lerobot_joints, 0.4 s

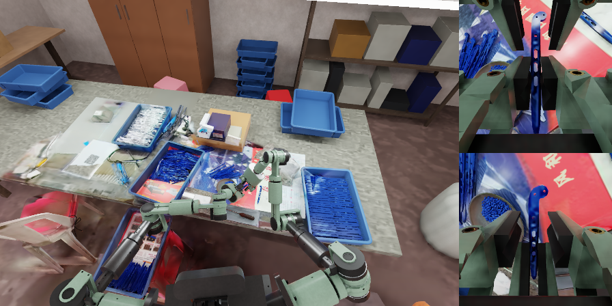R joints 154 -99 -66 -79 -1 125 62, 566 -165 88, 18 26 -95, -78 -54 -30, 25. L joints 11 102 -18 -73 -37 77 -38, 544 -134 88, 54 -33 -77, -78 -56 -30, 8. Camera -127 -47 1181, 65 -4 -76, -9 -100 -3
{"right_j1.pos": 153.7, "right_j2.pos": -98.9, "right_j3.pos": -66.5, "right_j4.pos": -78.7, "right_j5.pos": -1.3, "right_j6.pos": 124.6, "right_j7.pos": 62.1, "right_grip.pos": 33, "left_j1.pos": 10.7, "left_j2.pos": 101.7, "left_j3.pos": -17.5, "left_j4.pos": -73.3, "left_j5.pos": -37.5, "left_j6.pos": 77.4, "left_j7.pos": -37.5, "left_grip.pos": 11}

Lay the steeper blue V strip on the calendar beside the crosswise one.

{"right_j1.pos": 153.0, "right_j2.pos": -97.6, "right_j3.pos": -68.9, "right_j4.pos": -77.5, "right_j5.pos": 2.4, "right_j6.pos": 123.5, "right_j7.pos": 64.8, "right_grip.pos": 0, "left_j1.pos": 10.8, "left_j2.pos": 101.3, "left_j3.pos": -17.6, "left_j4.pos": -73.5, "left_j5.pos": -37.4, "left_j6.pos": 77.4, "left_j7.pos": -37.7, "left_grip.pos": 0}
